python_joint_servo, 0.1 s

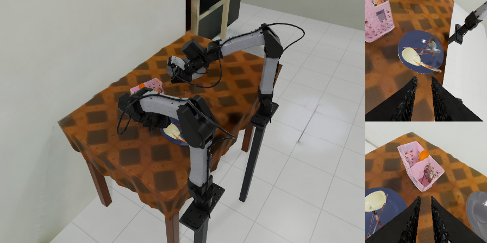R joints 30 93 72 -22 4 -8, 408 -94 187, 67 29 -68, 52 -84 15, 23. L joints -6 92 76 -73 45 61, 270 162 182, -7 -70 -71, -92 -24 32, 29. Camera -258 837 983, 40 -61 -68, -84 -55 0
right.servo_j([0.516, 1.620, 1.257, -0.386, 0.066, -0.145])
right.gripper.move(0.023)
left.servo_j([-0.103, 1.605, 1.329, -1.269, 0.785, 1.071])
left.gripper.move(0.029)

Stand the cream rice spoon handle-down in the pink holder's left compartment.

right.servo_j([0.426, 1.488, 1.192, -0.494, -0.143, -0.433])
right.gripper.move(0.024)
left.servo_j([-0.192, 1.703, 1.411, -1.337, 0.667, 0.802])
left.gripper.move(0.031)
